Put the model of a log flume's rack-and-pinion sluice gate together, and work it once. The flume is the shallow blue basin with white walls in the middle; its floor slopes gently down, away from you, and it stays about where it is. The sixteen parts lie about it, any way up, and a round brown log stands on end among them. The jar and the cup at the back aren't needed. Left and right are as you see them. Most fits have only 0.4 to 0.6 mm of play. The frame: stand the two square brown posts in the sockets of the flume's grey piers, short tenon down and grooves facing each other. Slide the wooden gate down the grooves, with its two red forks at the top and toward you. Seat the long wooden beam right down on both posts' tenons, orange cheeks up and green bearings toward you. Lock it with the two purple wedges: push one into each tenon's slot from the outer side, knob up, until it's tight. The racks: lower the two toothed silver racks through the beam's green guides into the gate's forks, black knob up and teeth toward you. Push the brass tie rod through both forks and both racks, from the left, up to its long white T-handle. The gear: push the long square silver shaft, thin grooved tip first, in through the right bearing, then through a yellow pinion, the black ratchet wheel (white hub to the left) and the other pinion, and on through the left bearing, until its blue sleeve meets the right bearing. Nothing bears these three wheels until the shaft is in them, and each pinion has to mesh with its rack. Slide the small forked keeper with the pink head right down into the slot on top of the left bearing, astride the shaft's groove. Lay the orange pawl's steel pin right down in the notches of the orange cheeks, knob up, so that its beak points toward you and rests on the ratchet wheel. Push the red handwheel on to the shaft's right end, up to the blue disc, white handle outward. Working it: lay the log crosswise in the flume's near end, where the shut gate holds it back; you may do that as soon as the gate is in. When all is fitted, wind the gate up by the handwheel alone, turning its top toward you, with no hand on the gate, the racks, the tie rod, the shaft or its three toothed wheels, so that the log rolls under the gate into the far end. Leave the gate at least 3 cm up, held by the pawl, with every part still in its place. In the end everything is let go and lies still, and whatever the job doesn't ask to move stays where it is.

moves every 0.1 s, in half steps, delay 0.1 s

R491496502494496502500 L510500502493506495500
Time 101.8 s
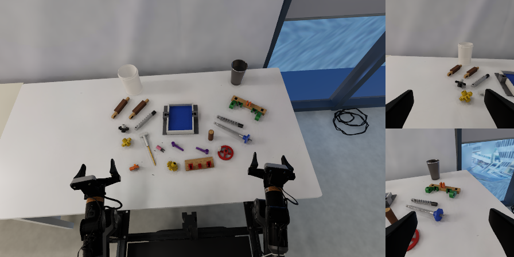C561 R568702332512523597599503487100 L405698324481515597598503519100

R483494502487490503500 L520498504486510494500
R470486505477482504500 L534494508474518489500
R460480506471478504500 L543488510467522487500
R457476509467476502500 L550486511463524485500
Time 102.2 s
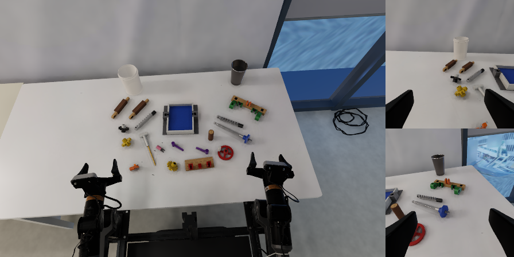C561 R564701332505530595600505493100 L408698324488524596599501512100

R457476509465476499500 L550488511460524485500
R452476513462476499500 L553488512457522488500
R451476514460476498500 L553486512455520492500
R445476517461478492500 L556484515453518496500
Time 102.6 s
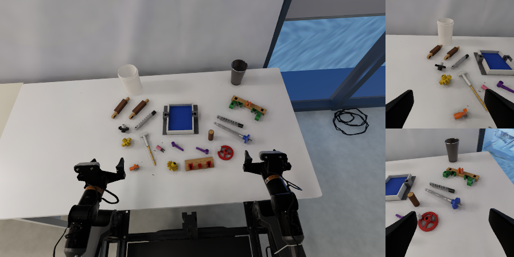C561 R557696333493548587600505505100 L416696326502545589600497499100

R441476518461478489500 L560482516452516500500
R444478521465486485500 L561480521456510507500
R448478522470490481500 L557478522459502515500
R462484518478494485500 L544480520471498515500
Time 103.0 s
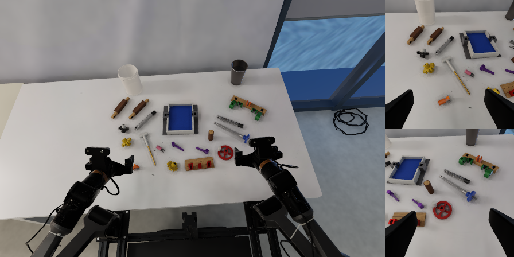C561 R546692336484566573598504518100 L427693329511567573599495489100

R472490514485496486500 L535484515479496513500
R487496509492498491500 L518490508488498508500
R497498505496500493500 L507494505496498504500
R501500504 L501496504
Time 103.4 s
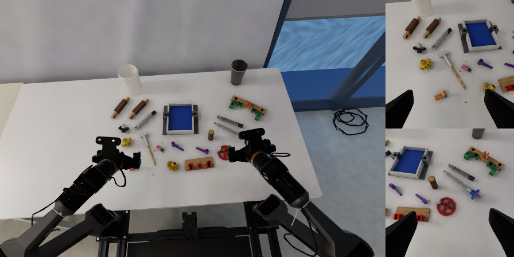C561 R542690337485573567598500521100 L432691331507575565599500489100

R501500504 L501498504
R502500506
R502498506
R503498503
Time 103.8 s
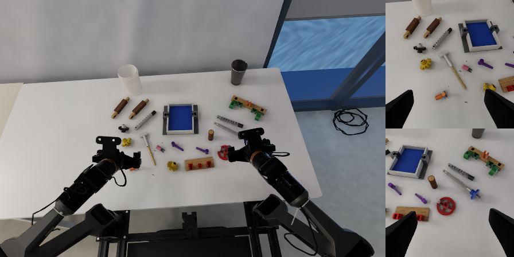C561 R542690338486573567598499521100 L432691331506576565599501489100

hold
hold
hold
hold
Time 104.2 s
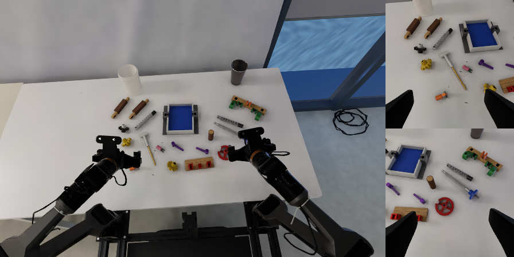C561 R542690338487573567598498521100 L432691331506576565599501490100

hold
L515506511491508502500
L530514522484518506500
L551524546475532508478
L569532562473544505478
L571534586476548497471
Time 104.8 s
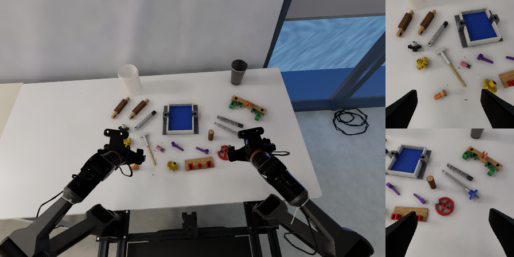C561 R542690338487573567598498521100 L438695337509584553597505477079

L566534602482548492481
L549536622491544487474
L535534635498542483482
L511538648508536482486
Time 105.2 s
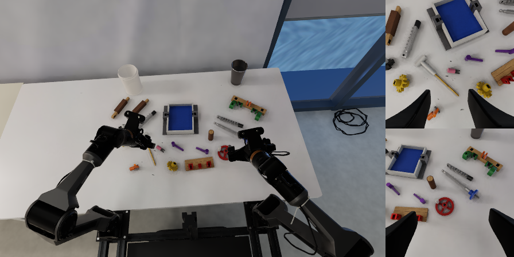C561 R542690338487573567598498521100 L446702352522589539590498456048

L494540655515530481493
L470542655524522482500
L454544653528516483500
L435546646529510488500
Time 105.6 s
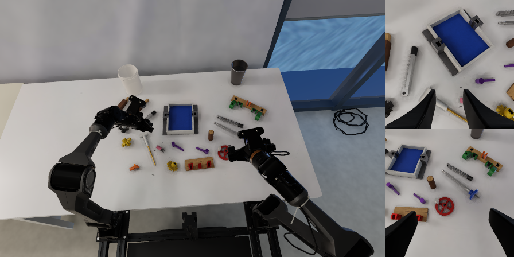C561 R542690338487573567598498521100 L444711377537585538581491442038

L422548639532506491500
L409552629533500495500
L399556622533496498500
L407562612530494503500
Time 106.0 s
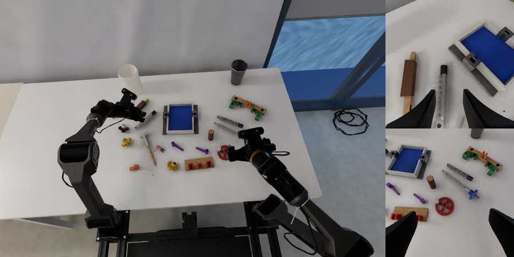C561 R542690338487573567598498521100 L432722398543577548578495438038

L417566603528494504500
L456552577518496502500
L486536553511496501500
L500512530507496499500
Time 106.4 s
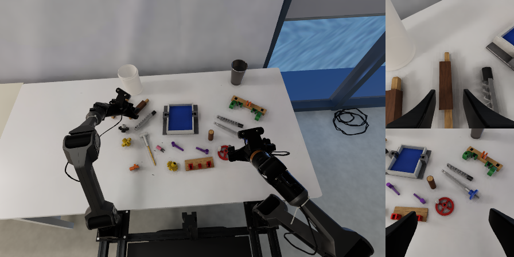C561 R542690338487573567598498521100 L420736414540571558580504440038

L502496517506498500500
L501490510
L500488506
L498490504
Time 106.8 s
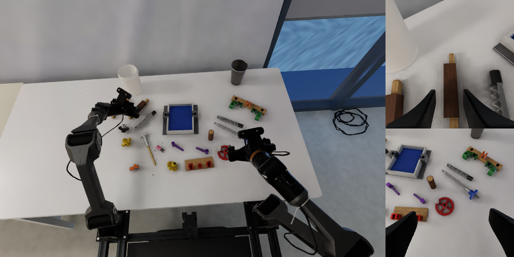C561 R542690338487573567598498521100 L421736415540571558580504440038

L498490504
L498492504
L500492503
L499494501
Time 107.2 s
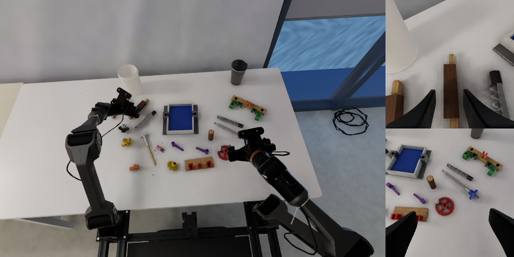C561 R542690338487573567598498521100 L421736415540571559580505440038

L500494500
L500494500
L500496500
hold
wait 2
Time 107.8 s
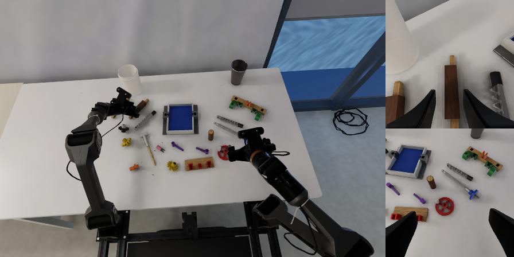C561 R542690338487573567598498521100 L421736416540570559580505440038

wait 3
L511508509500498497500
L522516518499498496500
L527526527
L525536531
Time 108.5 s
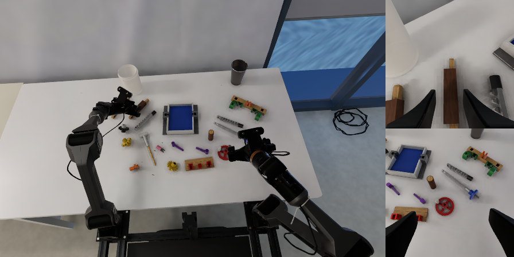C561 R542690338487573567598498521100 L422736417540569560580505440038

L517538528
L513536523
L508526515
L502518509
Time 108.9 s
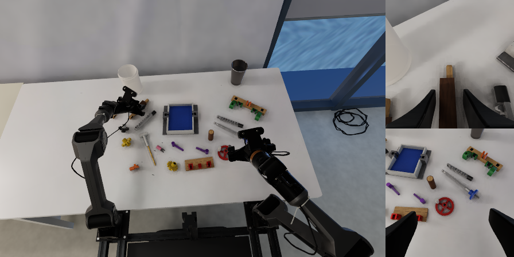C561 R542690338487573567598498521100 L426740421541569559580505440038

L500512506
L498508504
L498510504
L500510503
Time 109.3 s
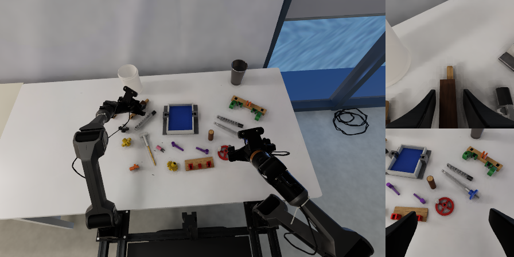C561 R542690338487573567598498521100 L426741422541569560580504440038

L499510501499498499462
L499506501500498500462
L500502500500500500477
L500502500500500500478
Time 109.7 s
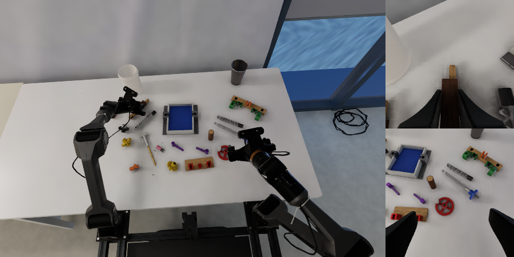C561 R542690338487573567598498521100 L426741422540569560581504441022

L500502500500500500479
L500502500500500500479
L500478497
L500454497
L499440499
L497426500
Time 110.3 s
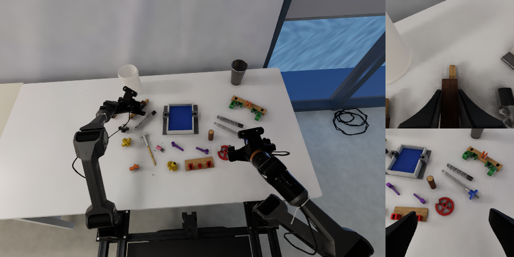C561 R542690338487573567598498521100 L426740422539570559582503442022

L500438500
L501458499
L500474497
L500480497
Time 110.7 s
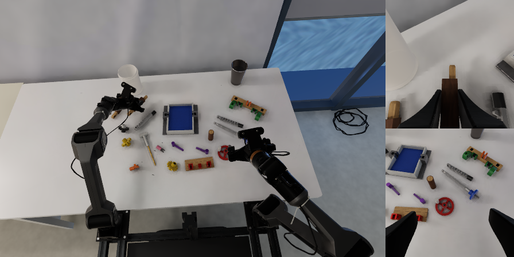C561 R542690338487573567598498521100 L426734422539570560582504442022

L499480499
L499480499
L499482499
L497486500
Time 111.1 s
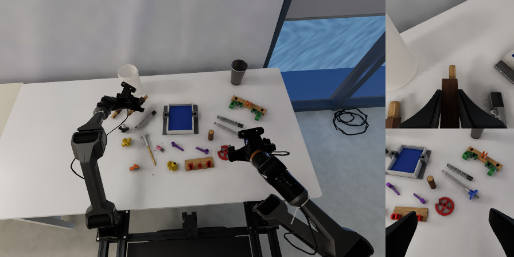C561 R542690338487573567598498521100 L426733422540570559581504442022

L497492500
hold
hold
hold
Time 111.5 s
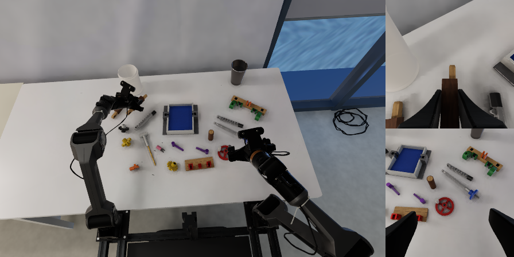C561 R542690338487573567598498521100 L426732422540569560581504442022

hold
R474506510500490503495 L506476498500504503490
R448514520501480504495 L509450495501506507490
R403524535506466510475 L522458483504522526490
R371534545508456515477 L536476474506534543490
R353544548512452519467 L543500467507546556490
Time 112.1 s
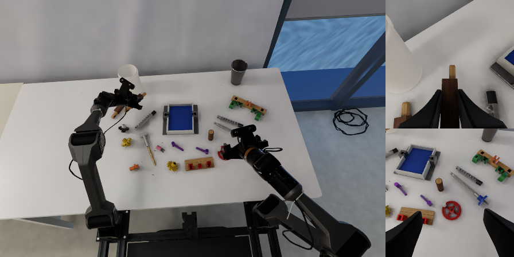C561 R533692342479572566595500531079 L426726421538572559577511437022

R347546548514452522477 L548514463506552561490
R354548547520458525488 L542518463508554560490
R361550548523464525500 L535520464509554561490
R382552551530474524500 L530518468511554560490
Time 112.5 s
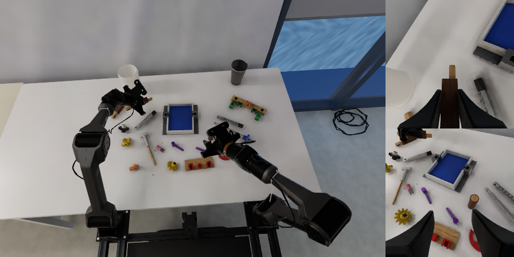C561 R509702350456565562584505554051 L433726415530580552549533420022

R401550551533480522500 L527514470512554559490
R435548553537492515500 L526508475515554559490
R459546553539500511500 L527504479515554559490
R482532540535504506500 L528500483516556558490
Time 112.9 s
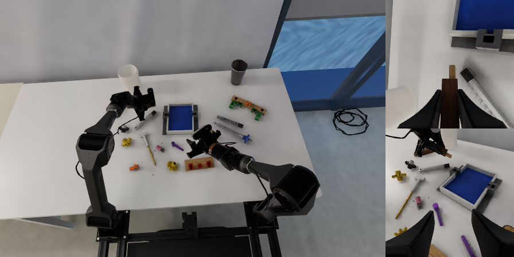C561 R492714359442549566576502565051 L438727409517586548505548413022

R497518530527506503500 L528498483516558558490
R503504516515506502500 L529494485517558555490
R505498509510504502500 L531492486517558555490
R505498503 L533488489517558555490
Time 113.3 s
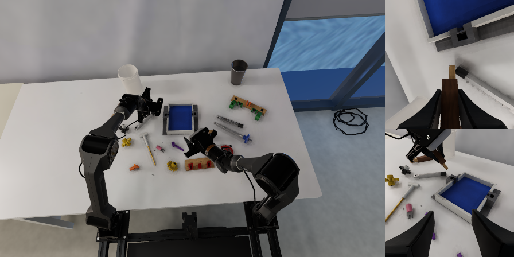C561 R491716363443541571577497564051 L442726407508586550468550420022

R506500500 L536486489518560556490
R506500500 L537484491518560556490
R508500500 L540484491519562555490
R506500500 L543484491518562553490
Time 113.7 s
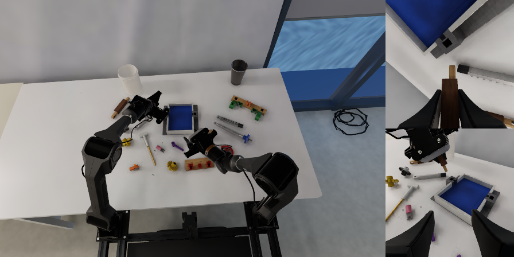C561 R491716363443540572577496564051 L446723405500583556431541440022

R504500502 L546482491518562553490
L550482490518562553490
L554482489521562554490
L554496489518560551490
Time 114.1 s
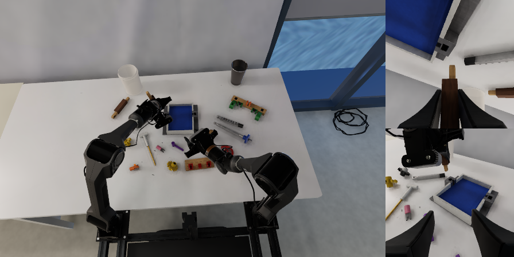C561 R491716363443539572577496563051 L453718403496576565406519473022

L554512489516558548490
L539532492508540530490
L524548494502524517490
L514544495498512507490
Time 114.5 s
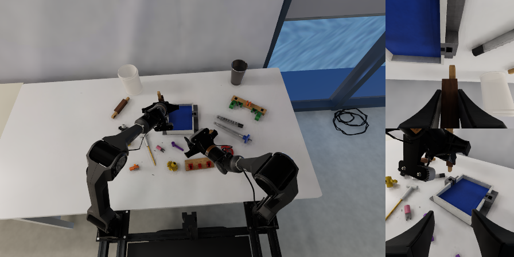C561 R491716363443539572577496563051 L459719403498570572400501496022

L509538495497508503490
L509530495496506501490
L509524495496506501490
L509524495497506503490
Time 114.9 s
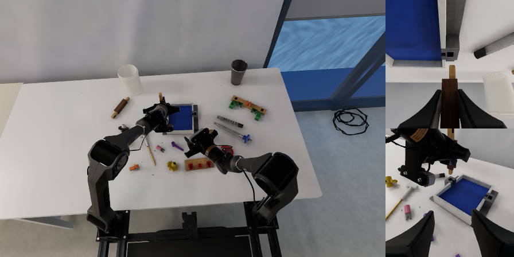C561 R491716363443539572577496563051 L459721403499570572400501497021

L507524496497504503490
L506520495
L504514496
L503506497
